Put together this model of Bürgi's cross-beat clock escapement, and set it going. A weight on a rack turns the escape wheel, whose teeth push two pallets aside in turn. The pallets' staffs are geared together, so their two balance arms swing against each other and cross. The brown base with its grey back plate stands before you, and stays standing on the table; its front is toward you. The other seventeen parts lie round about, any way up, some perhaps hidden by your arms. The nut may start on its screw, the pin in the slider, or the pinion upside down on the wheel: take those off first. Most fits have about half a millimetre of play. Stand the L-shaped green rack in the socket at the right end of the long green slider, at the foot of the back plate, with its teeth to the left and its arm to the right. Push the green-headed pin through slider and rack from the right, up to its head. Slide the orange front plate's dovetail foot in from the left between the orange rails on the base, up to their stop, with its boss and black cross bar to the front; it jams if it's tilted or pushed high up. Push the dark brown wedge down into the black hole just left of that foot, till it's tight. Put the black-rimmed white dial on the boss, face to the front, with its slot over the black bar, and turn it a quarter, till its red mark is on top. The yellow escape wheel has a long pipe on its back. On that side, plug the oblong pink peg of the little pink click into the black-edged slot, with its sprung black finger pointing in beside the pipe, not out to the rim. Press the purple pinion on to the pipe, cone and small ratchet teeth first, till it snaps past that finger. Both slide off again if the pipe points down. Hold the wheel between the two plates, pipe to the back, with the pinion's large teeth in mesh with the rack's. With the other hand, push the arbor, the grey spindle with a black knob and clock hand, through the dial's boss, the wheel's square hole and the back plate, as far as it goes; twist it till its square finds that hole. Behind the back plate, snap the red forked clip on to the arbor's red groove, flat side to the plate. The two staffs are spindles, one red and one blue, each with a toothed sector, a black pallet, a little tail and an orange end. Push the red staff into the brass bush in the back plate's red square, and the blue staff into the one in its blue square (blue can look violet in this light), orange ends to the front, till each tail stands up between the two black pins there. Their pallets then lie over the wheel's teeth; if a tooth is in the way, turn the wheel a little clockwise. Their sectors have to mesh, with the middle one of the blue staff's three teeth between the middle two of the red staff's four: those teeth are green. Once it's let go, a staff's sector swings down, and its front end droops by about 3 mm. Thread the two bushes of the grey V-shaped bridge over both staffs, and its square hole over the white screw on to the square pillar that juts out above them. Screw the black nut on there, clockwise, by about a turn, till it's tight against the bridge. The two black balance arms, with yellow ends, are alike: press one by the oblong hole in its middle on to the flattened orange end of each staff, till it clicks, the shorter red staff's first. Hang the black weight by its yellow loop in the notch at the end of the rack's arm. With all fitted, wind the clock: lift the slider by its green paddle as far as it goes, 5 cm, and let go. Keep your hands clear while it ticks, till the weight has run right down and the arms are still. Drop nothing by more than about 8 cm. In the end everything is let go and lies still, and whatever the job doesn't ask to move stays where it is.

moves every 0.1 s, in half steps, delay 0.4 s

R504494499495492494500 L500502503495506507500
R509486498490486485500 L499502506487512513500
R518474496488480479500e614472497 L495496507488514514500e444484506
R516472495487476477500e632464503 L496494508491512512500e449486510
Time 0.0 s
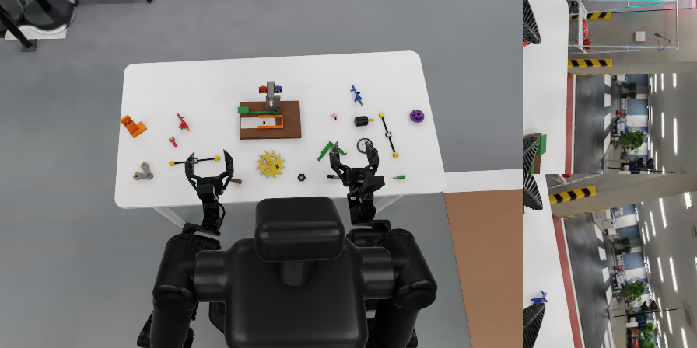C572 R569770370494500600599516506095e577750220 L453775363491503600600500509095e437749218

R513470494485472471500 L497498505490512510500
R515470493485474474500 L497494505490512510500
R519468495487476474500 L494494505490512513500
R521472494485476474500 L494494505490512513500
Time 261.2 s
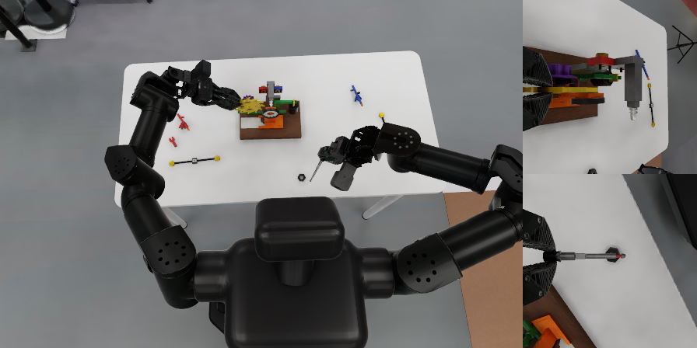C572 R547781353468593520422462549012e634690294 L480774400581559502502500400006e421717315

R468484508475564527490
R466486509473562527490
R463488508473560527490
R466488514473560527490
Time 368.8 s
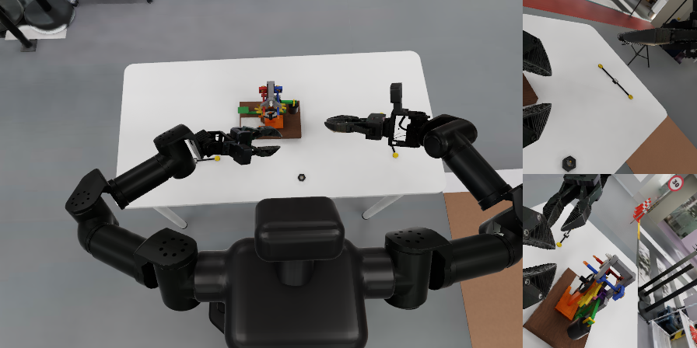C572 R546752371410536526543559568017e638705281 L513768360582555517476560424032e397716292

L522522485496522531500
L520524484496520531500
L523526484499518531500
L522530483499518531500
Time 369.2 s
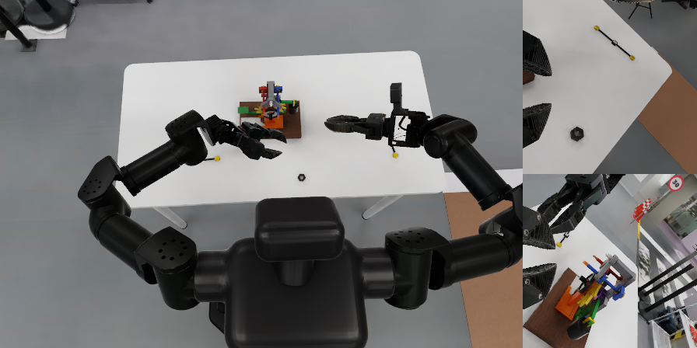C572 R546752371410536526543559568017e638705281 L516773357570571501452549427032e404716301

L525530480500518533500
L525532483502516534500
L528532481505514532500
L526532485506512531500
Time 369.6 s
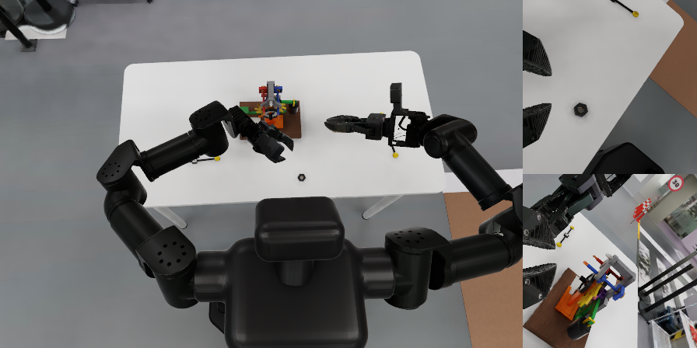C572 R546752371410536526543559568017e638705281 L520779353551585490432533435032e415715311

L520528484505512526500
L517524489506510521500
L520532487511510524500e561506516
L528540483514512530500e581508515
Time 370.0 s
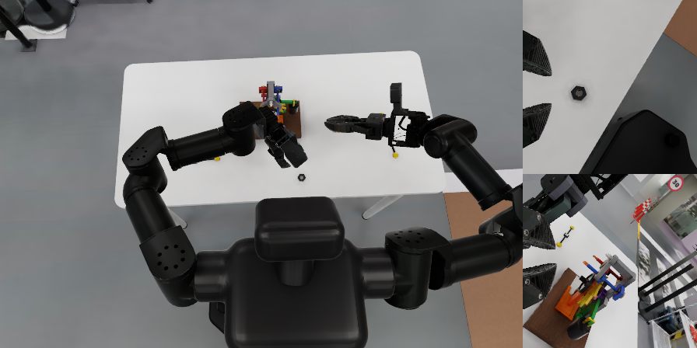C572 R546752371410536526543559568017e638705281 L525786349528595488419516443032e428714319

L531538475511512527500
L523534484513508523500
L511518494509504511500
L503506498
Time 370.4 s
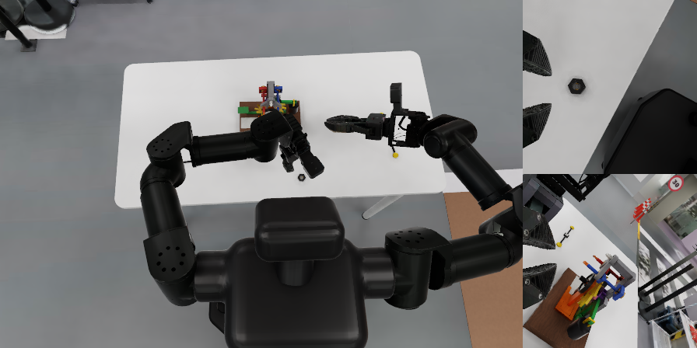C572 R546752371410536526543559568017e638705281 L529792346508599494413504451032e441714323

hold
hold
hold
hold
